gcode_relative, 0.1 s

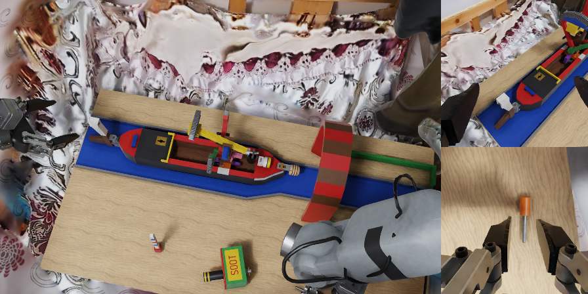R 272 -134 183, -5 -10 -99, -91 42 0, 27. L 560 375 376, 51 -70 -51, -79 -61 6, 90. Camera 106 59 1290, 40 1 -92, 3 -100 0

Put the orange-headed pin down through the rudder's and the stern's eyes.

T1 G91 G1 X-0.4 Y0.5 Z-2.9 A0.1 B0.0 C-0.2 S26.3
T2 G91 G1 X0.0 Y0.0 Z0.0 A0.0 B0.0 C0.0 S89.9
